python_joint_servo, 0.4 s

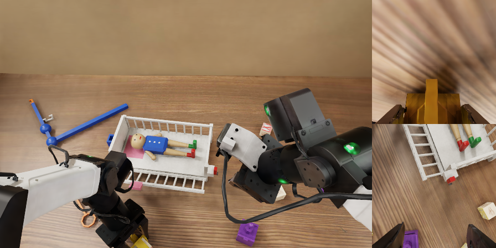R joints 26 72 68 -56 -15 -36, 257 -80 221, 32 43 -84, 89 -45 11, 49. L joints -12 94 43 -53 24 -61, 165 143 23, -30 -36 -88, 78 -62 -1, 39. Camera 7 -5 703, 60 6 -80, 5 -100 -4
right.servo_j([0.449, 1.258, 1.184, -0.980, -0.255, -0.628])
right.gripper.move(0.049)
left.servo_j([-0.215, 1.644, 0.747, -0.920, 0.416, -1.059])
left.gripper.move(0.039)

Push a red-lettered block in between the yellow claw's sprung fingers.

right.gripper.move(0.050)
left.servo_j([-0.222, 1.647, 0.740, -0.914, 0.411, -1.067])
left.gripper.move(0.069)
